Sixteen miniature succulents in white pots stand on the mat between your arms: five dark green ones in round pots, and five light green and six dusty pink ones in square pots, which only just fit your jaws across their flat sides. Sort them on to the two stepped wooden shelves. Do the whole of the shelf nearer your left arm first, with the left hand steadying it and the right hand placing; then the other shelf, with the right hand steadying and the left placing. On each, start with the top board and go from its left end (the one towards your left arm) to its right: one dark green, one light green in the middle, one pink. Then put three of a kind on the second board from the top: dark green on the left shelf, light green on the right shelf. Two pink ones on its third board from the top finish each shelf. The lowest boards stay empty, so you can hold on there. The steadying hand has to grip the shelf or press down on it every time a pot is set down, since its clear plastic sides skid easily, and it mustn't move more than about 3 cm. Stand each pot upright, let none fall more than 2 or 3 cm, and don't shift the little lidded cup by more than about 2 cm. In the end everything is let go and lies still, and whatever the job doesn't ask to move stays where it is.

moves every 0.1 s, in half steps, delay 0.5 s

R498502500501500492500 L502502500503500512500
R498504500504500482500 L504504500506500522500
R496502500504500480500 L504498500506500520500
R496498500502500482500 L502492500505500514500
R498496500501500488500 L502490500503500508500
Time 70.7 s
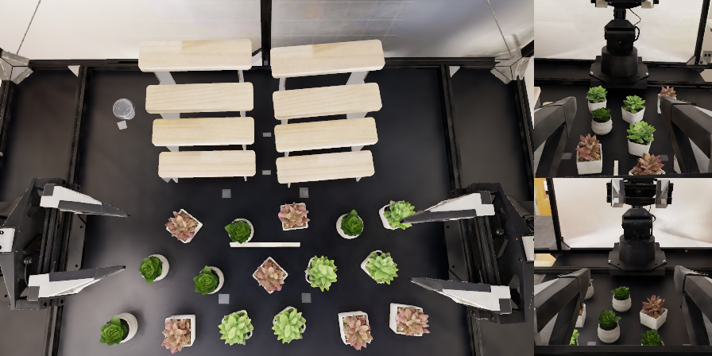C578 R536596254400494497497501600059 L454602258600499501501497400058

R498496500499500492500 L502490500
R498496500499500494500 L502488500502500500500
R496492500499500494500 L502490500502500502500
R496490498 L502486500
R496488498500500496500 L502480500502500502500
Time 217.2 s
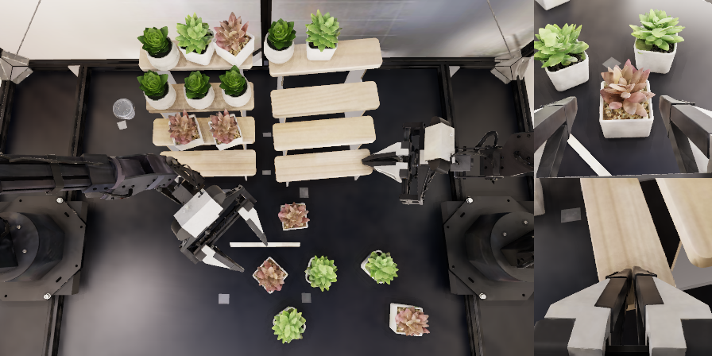C578 R546662297414549512514500599000 L491656250568535435430503429057

R504508496 L496506496
R504508496
R504510496
R504510496
R504510496 L511520489
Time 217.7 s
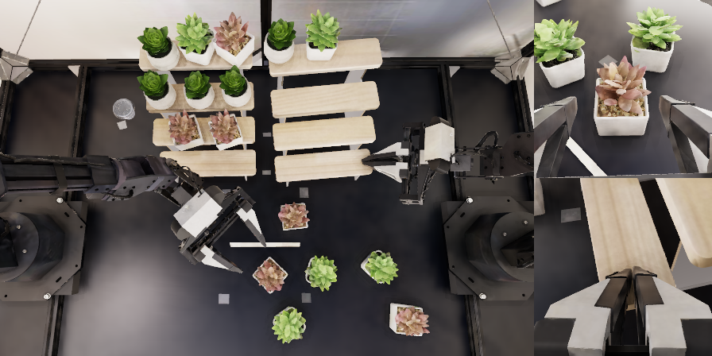C578 R546662297414549512514500599000 L490657250568534435431500428057

R504510496 L520540480
R504510496 L524546474
R504512496 L528540479
R504512496 L521522490
R504512496 L514508499
R504512496 L510498503
R504510496 L510494503
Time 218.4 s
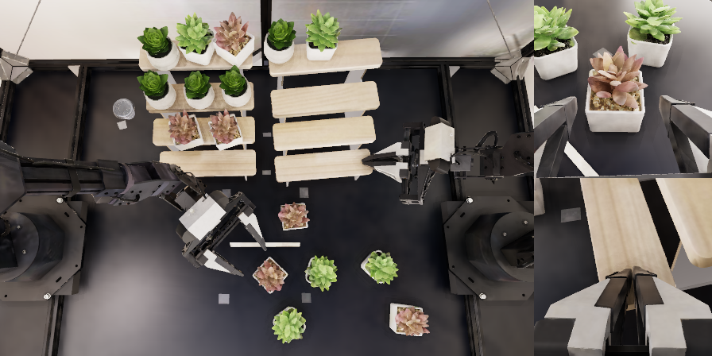C578 R546662297414549512514500599000 L492664247567535435431498428057

R504510496 L508494503
R504510496 L508494503
R504508496 L506496501
R504508496 L502496500
R504510496 L502498500
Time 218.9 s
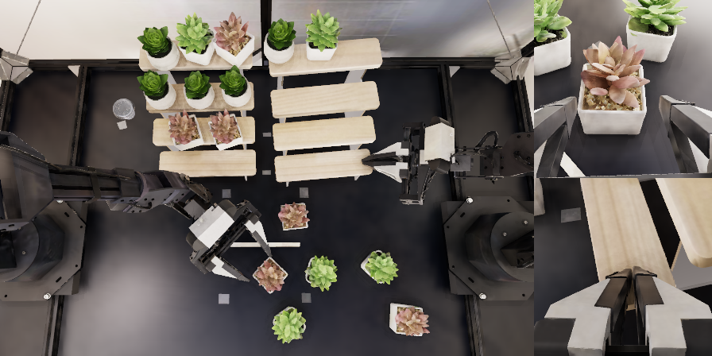C578 R546662297414549512514500599000 L493667245567535435431497427057

R504510496
R504510496 L509514491
R504510496 L517532484502502498500
R504510496 L519540482
R504512496 L517538484
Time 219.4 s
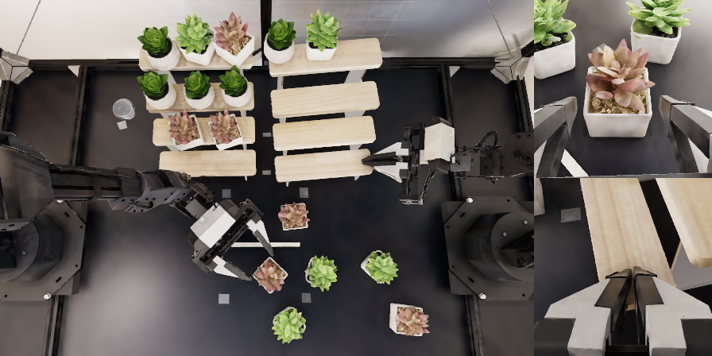C578 R546662297414549512514500599000 L494667246568534435431499428057

R504512496 L509524491
R504512496 L504510498
R504512496
R504510496
R504510496
R504508496
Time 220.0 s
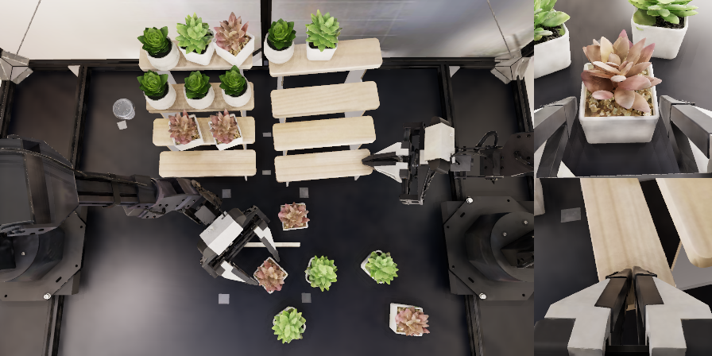C578 R546662297414549512514500599000 L497673242567534434430501429057

R504508496
R504510496
R504510496
R504510496 L500502500498500500472
R504510496 L500500500498498500472
R504510496 L498500500498498500480
R504512496 L498500498500500500479
R504512496 L496502498500500500479
R504512496 L496476498
R504512496 L498452500
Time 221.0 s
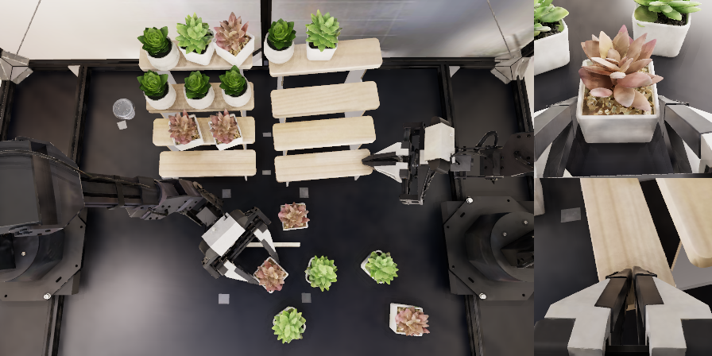C578 R546662297414549512514500599000 L498673243568534435431500428051

R504510496 L507414507500498500490
R504510496 L518392519500494500490
R504510496 L542380544502484498490
R504508496 L566374568502474496490
R504510496 L584376591504466496490
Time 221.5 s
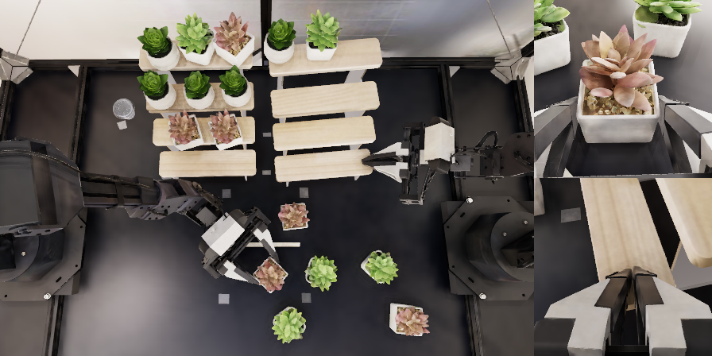C578 R546662297414549512514500599000 L497671242568534435431499428051

R504510496 L589378599504462496490
R504510496 L591378602503460494490
R504510496 L593378604503458494490
R504510496 L592384606504454496490
R504512496 L592390608506454495490
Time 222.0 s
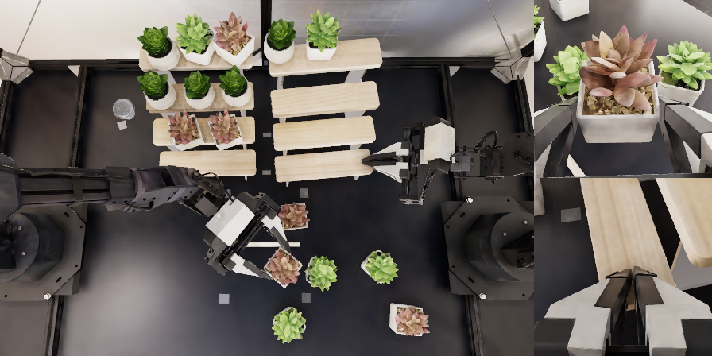C578 R546662297414549512514500599000 L506650251574536443440497420051

R504512496 L588386613506452495490
R504512496 L589386617506450495490
R504510496 L583396621506450497490
R504510496 L577398622508450495490
R504510496 L564406617510454495490
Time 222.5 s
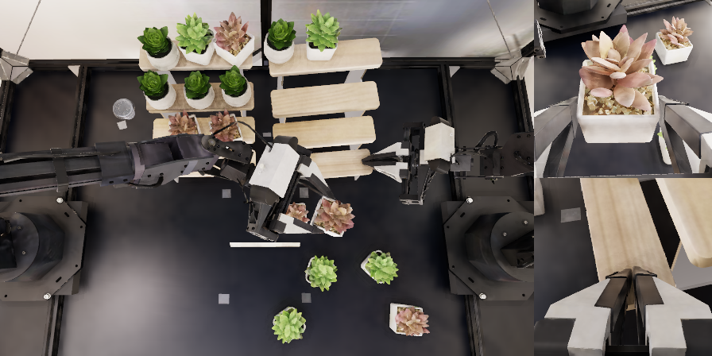C578 R546662297414549512514500599000 L525631272587538469468497405051

R504510496 L556412610512458495490
R504510496 L543426601514460495490
R504510496 L533436598514460495490
R504510496 L524448590514460495490
R504510496 L519456581513458493490
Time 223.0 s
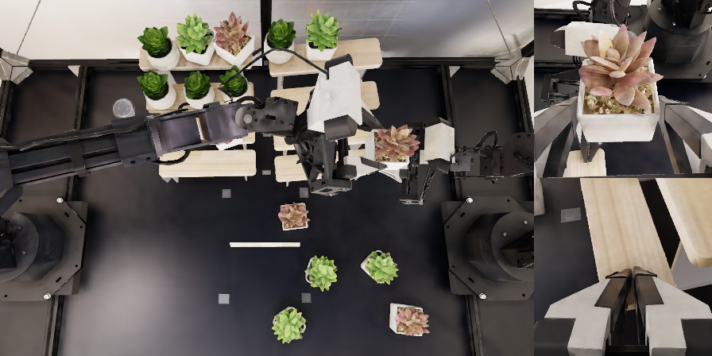C578 R546662297414549512514500599000 L542614294591540501503494400051

R504510496 L509470578512452495490
R504510496 L504480572512448495490
R504508496 L494496567514436495490
R504508496 L482506568513428493490
R504510496 L475506554517432492490
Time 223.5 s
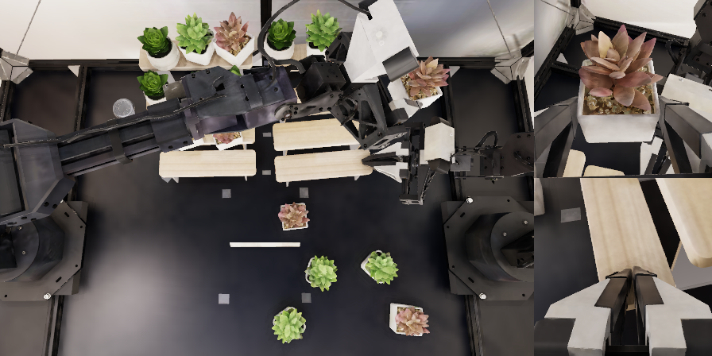C578 R546662297414549512514500599000 L549610314585543530535496406051

R504510496 L470502545517438492490
R504510496 L473490531515452491490
R504510496 L478484520513464491490
R504512496 L491470509511482491490
R504512496 L498462504509494491490
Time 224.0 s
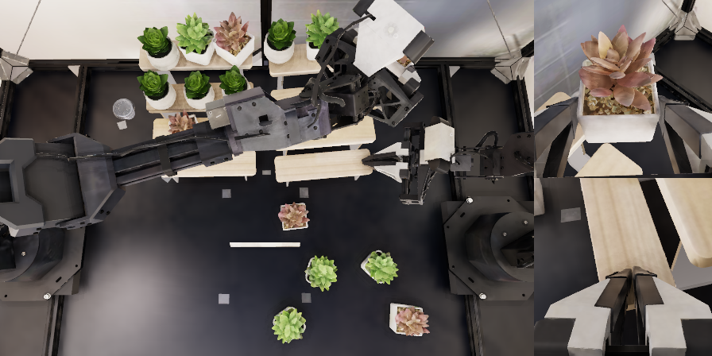C578 R546662297414549512514500599000 L545619329559543569576499435051

R504512496 L504456500507500491490
R504512496 L504458500505502492490
R504510496 L504458498505502492490
R504510496 L504460500505502492490
R504510496 L504462498505502493490
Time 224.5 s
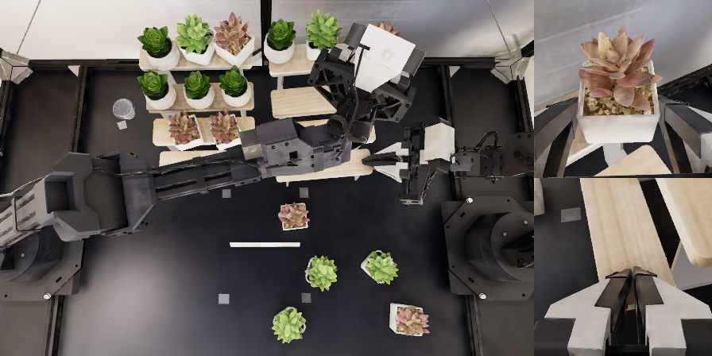C578 R546662297414549512514500599000 L540624333539538583590502456051

R504510496 L502466498503502494490
R504508496 L502474498
R504510496 L498478498
R504510496 L498482498
R504510496 L498488500
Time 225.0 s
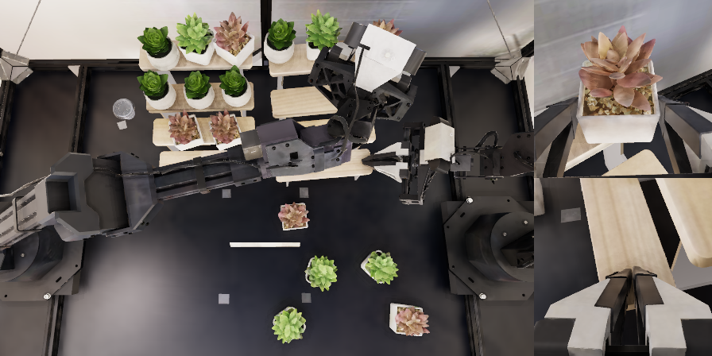C578 R546662297414549512514500599000 L541622334540537584590502456051

R504510496
R504510496
R504510496 L500506500
R504510496
R504512496 L500504500
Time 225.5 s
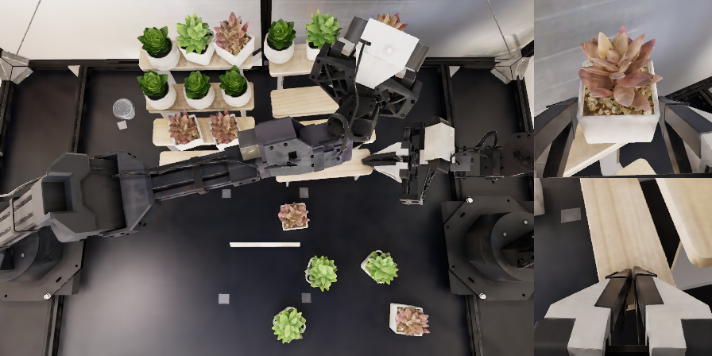C578 R546662297414549512514500599000 L541618333542535584590500456051

R504512496
R504510496 L500504500
R504510496 L500504500
R504510496
R504510496 L500510504
R504510496 L503516506
R504510496 L503528510
R504510496 L503540516
R504510496 L503546516
R504510496 L502550518
R504510496 L500556518501496506490
R504510496 L499554516501496506490
R504510496 L497546514499496506490
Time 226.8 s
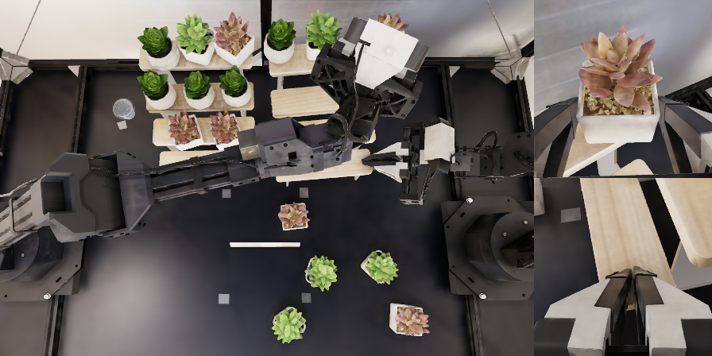C578 R546662297414549512514500599000 L542619333543534584589499455051

R504510496 L497536514
R504510496 L497534514
R504510496 L499532512
R504510496 L499530512
R504510496 L499528512
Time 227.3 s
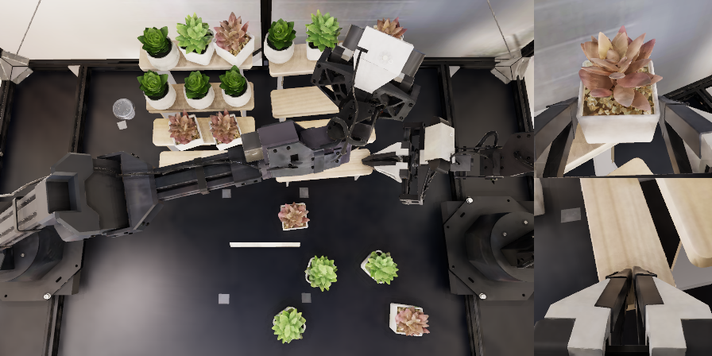C578 R546662297414549512514500599000 L542622334543533584589498455051

R504510496 L497518510
R504508496 L499510506
R504508496 L498506504
R504510496 L500508502
R504510496 L500508502
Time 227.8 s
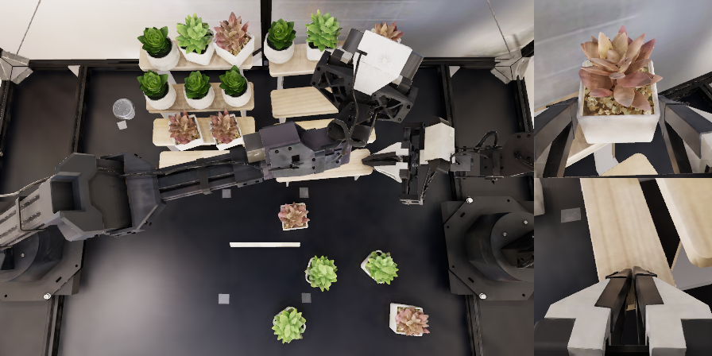C578 R546662297414549512514500599000 L542626334541535584590499456051

R504510496 L498506502
R504512496 L498506502
R504512496 L498506502
R504512496 L498506502
R504510496 L498506502
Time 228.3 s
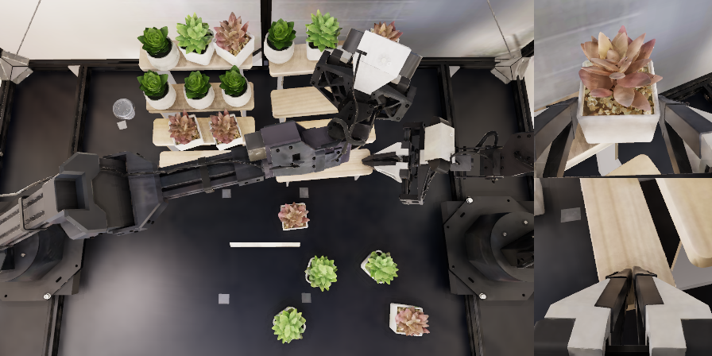C578 R546662297414549512514500599000 L542626335541534584590500456051

R504510496 L498506502
R504510496 L498504502
R504510496 L498504502
R504508496 L498504502
R504508496 L498504502
R504508496 L498504502500500500514
R504510496 L500504500500500500508
R504510496 L500502500498500500507
R504510496 L502490496
R504510496 L505486490
R504510496 L505486490
R504510496 L507478485
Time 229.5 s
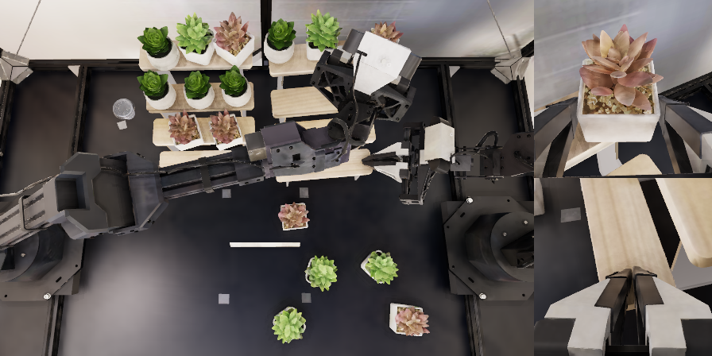C578 R546662297414549512514500599000 L542628336540535584590501456056

R504510496 L508466479
R504512496 L504458472
R504512496 L499458468
R504512496 L491444463
R504510496 L484428459498504498500
R504510496 L480446433484522505500
